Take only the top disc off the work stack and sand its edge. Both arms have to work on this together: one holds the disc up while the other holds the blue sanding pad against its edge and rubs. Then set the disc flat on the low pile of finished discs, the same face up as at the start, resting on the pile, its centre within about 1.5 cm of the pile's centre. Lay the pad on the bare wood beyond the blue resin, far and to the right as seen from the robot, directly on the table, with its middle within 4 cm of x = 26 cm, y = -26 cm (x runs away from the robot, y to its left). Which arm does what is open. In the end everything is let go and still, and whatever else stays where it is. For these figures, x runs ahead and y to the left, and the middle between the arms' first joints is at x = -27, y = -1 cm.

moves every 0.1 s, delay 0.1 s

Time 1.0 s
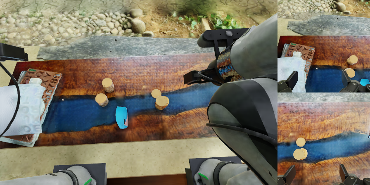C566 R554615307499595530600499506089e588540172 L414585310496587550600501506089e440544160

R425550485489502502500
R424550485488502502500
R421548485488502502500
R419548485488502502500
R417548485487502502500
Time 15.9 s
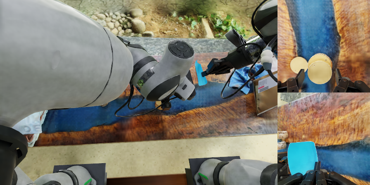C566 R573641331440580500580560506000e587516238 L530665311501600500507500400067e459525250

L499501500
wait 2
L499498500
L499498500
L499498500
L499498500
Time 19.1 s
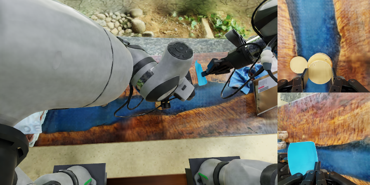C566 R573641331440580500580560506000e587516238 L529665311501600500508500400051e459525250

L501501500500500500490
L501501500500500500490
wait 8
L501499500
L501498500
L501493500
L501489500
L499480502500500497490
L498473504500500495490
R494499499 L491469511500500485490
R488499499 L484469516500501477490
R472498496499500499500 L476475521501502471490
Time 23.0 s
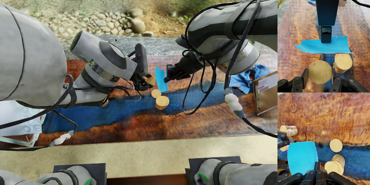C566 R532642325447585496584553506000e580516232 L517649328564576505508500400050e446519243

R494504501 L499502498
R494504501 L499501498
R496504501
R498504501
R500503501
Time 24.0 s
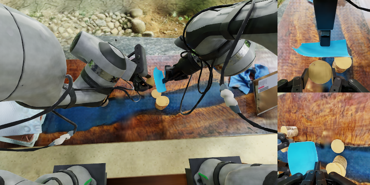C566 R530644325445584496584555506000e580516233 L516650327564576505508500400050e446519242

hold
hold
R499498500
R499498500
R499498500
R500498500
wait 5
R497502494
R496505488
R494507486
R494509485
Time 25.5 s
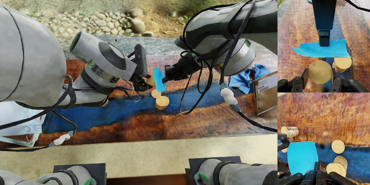C566 R530644325445583496583555505000e579516234 L516650327564576505508500400050e446519242

R495508495
R496507506
R496507522
R494508536
R493510539
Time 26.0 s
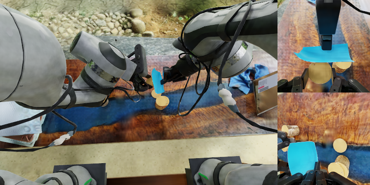C566 R528644325444583496583556506000e579516234 L516650327564576505508500400050e446519242

R495513538
R499514520
R503514503
R506512482499500497500 L503499500
R508510467500499497500 L504499501
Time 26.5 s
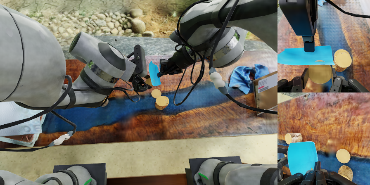C566 R525644333443582497582557505000e579517242 L515650327564577505508500400050e445519242

R507510461500499497500 L503498501
R506509459500499497500 L503497504
R503507473 L502497504
R500505489 L502497504
R498504511 L502497504
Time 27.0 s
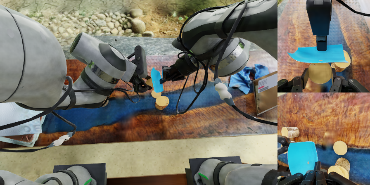C566 R527646325444583496583556505000e579516237 L516650326564577505508500400050e446519242

R497505527 L501499502
R496506533
R497509535 L501502499
R500513519499500497500 L501502497
R502514503498500497500 L502502497
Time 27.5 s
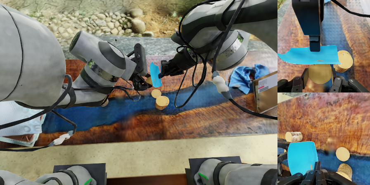C566 R526643332443582498582557506000e579517239 L516649328564577506509501400050e445519242

R505514482498500496500 L502502496
R506513467499499496500 L502502497
R506513461499499496500 L502501497
R504511458499499496499
R501509472500499497499 L500499504
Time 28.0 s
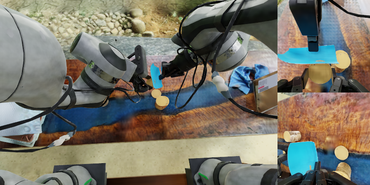C566 R527645329443582497582557505000e579517239 L516650326564576504507500400050e446519242

R499508487 L499499505
R497507508 L499499505
R496507525 L498500504
R496508531 L498500503
R496510534
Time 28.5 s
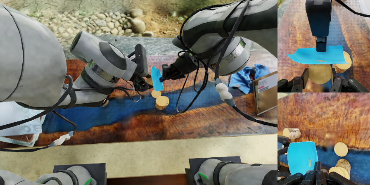C566 R527644327443582498582557506000e579516236 L516649328564576506508501400050e446519242

R499513520498500497499 L501502497
R502514504498499497499 L502503496
R505514483498499496499 L502503496
R506513468498499496499 L502502496
R506512462499499496499 L502501497
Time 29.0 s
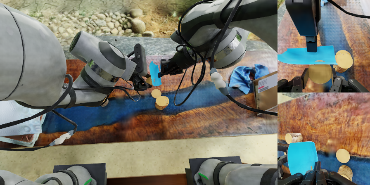C566 R526644332442582497582558505000e579517240 L516650328564577506508500400050e446519243

R504511459499499496499
R502508472500499497499 L499497504
R499507487 L498497505
R497507508 L498497505
R496507525 L497499504
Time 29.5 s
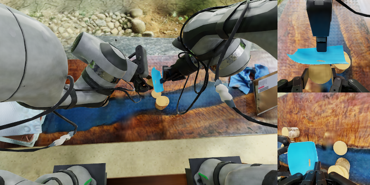C566 R528645325444583497583556505000e579516236 L517650326564576504507500400050e446519243

R495508531 L497499502
R496510534 L498501499
R499513526498499497499 L500502496
R501514518498499497499 L502502495
R502515510498499496499 L502502495
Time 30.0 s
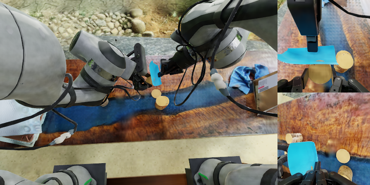C566 R525644333442582498582558506000e579517241 L516649329564576506509501400050e446519243

R503514506498499496499 L502501495
R503513504498499496499 L503501495
R503512504498499496499 L503501495
R503512504498500496499 L502500496
R502512504498500496499 L501500498
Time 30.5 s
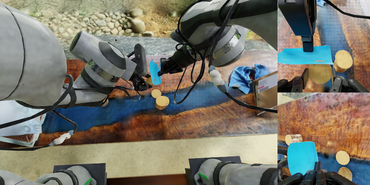C566 R525644334442582498582558506000e579517243 L516650328564577506508500400050e446519243

R502512504498500496499
R501511504498500497499
R501511503499500497499
R501511503499500497499
R502510503499500497499
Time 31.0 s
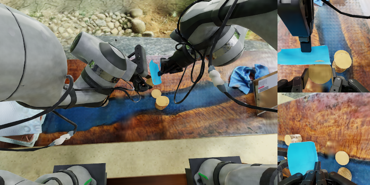C566 R526644334443582497582557506000e579517243 L516650327564577505508500400050e446519243

R502510503499500497499
R504509503499500497499 L499499501
R506507503499500497499 L498500501
R512502503499500497499 L498503500501504502490
R517497503499500497499 L498505500502508504490
R527495507498500494499 L501508502506518511490
R534494509498500491499 L503510504510526517490
R542499516497500485499 L508512506512532521490
R547505521497499480499 L512515508513535522490
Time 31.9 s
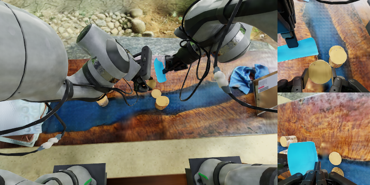C566 R533644338448585497585552507000e580517244 L517650325555583497486506401050e446519243

R551512526497499476499 L514518510513537523490
R552518531497499475499 L515521511512538523490
R552523535497500474499 L516522512512538523490
R553526538498500473499 L516522513512538522490
R548529538498500476499 L515524513511535520490
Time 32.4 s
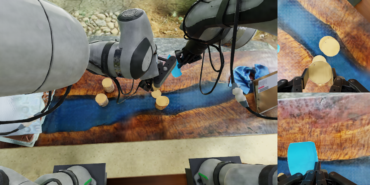C566 R552646347476597495597524508000e581519250 L522652324523597493437509423050e451521246

R543532537499500478499 L514527513509532519490
R532538532499500485499 L509537513506522514490
R524543527500500489499 L505545513503514509490
R515547523500500494499 L501553513501507505490
R511550520500500496499 L499557514501503502490
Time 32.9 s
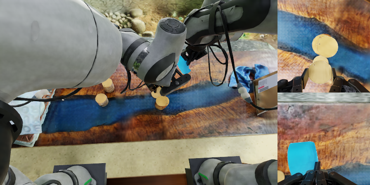C566 R566658357497600493600504508000e582524264 L527660324501600498414500449050e457525253

R508546517501500497499 L499553514
R507543515501499497499 L500548513
R505534511501499497499 L501538511
R503527508501499497499 L502530511
R502520506501499497499 L502523511
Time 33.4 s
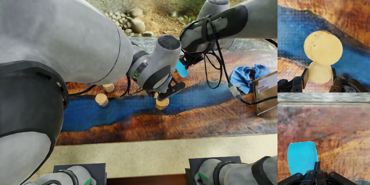C566 R568673361497600493600503508000e583530276 L526674324500600498413499450050e462531261

R501516505501499497499 L501519511
R501512504502499496499 L500516511
R501510504502499496499 L500515511
R501508503502499496499 L500514510
R501506503501500497499 L500513510
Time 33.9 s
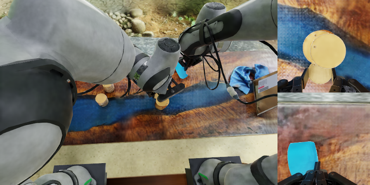C566 R568677362498600493600503508000e583532279 L526677325500600498413499450050e463532262

R501505502501500497499 L500513510
R501505503501500497499 L500513510
R501505502501500497499 L500512508
R500504502 L501509506
R500503501 L501505503
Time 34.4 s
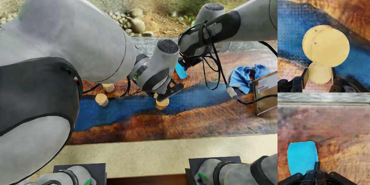C566 R569678362499600493600501508000e583533279 L526679327500600499413500450050e464533264

R500502501
hold
L499499499
L499499499
L499499499
L499499499
L499499499
L499499499
L499499499
L499499499
L499499499
L499499499
L499499499
L499499499
L499499499
L499499499
L499499499
L499499499
R500501500500500500529 L499499499500500500514
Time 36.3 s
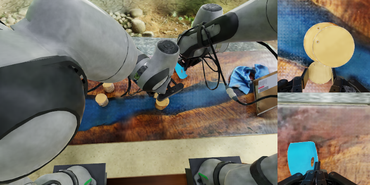C566 R568678363500600494600500508000e582533279 L527680327500600499413500450051e465534265

R501501500500500500529 L499499499500500500513
R500501500500500500528 L499499499500500500513
R501500499500500500515 L499499499500500500505
R500497499 L499499499
R501495499 L499499499
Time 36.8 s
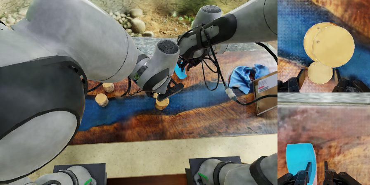C566 R568680363500600494600500508029e582534280 L527680327500600499413500450064e465534265

R501495499 L499499499
R501495498 L499499499
R501495498 L499498499
R501496497 L499498499
R501496497 L500498499
R501497497
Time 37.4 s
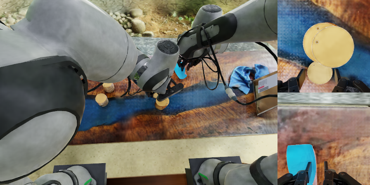C566 R568679364500600495600500508029e582534280 L527680327500600499413500450064e465534265

R501494496 L500496499
R501492495 L500495499
R500483495 L500485499
R500475496 L500475499
R500466495 L499459498
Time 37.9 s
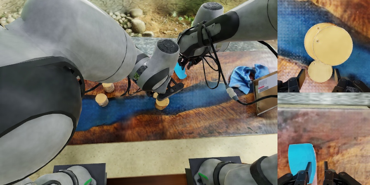C566 R569676364501600495600500508029e582532278 L527678328500600500413500450064e464533263

R500460494 L500447497
R501454490499500501518 L500439496
R502451486499500501518 L500437496
R502452483499500502533 L500450496
R503453481499500503519 L500463496497501499500
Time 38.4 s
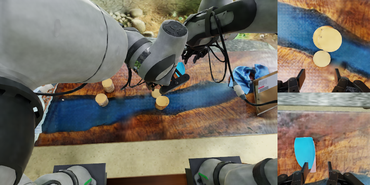C566 R571660363503600494600498508046e582526269 L526659328499600502414500450064e459526255

R501464483499499503520 L502482497496501499500
R498474485500499504507 L503495497496502498500
R495488489500499505505 L504502498496502498500
R493498492499498505500 L504503499496502498500
R492503494499498505500 L505503499496502498500
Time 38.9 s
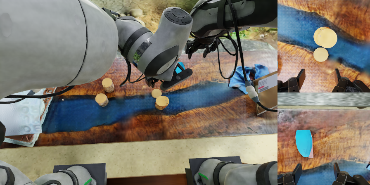C566 R573647359505600495600495507068e583521259 L525651327498600503414500449064e456523250

R492504496499498505500 L505503499496502498500
R492503498499498505500 L504503500497502498500
R492502498499498505500 L504503501
R493502499499499505500 L504503502
R495502500499499504500 L504503502
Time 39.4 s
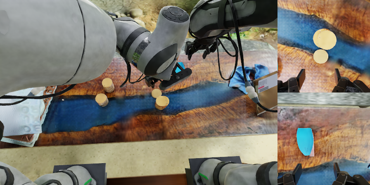C566 R573648358503600494600498508068e583521259 L526652327500600500413500450064e455523250

R497501500 L504502502
R498501500 L504501503
R498501500 L503500503
L502499502
hold
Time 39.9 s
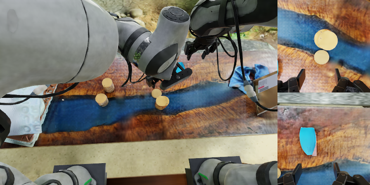C566 R572648358500600494600501509068e583521259 L526652327500600499413500451064e456524251

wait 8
R500500502
R500500502
R500500502
R500500502
R501500502
R501500502
hold
hold
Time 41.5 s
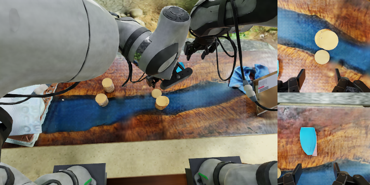C566 R571648358500600493600501509068e583521259 L527652327500600499413500451064e456524251

hold
hold
hold
hold
hold
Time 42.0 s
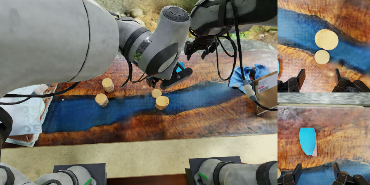C566 R572648358500600493600501509068e583521259 L527652327500600499413500451064e456524251

hold
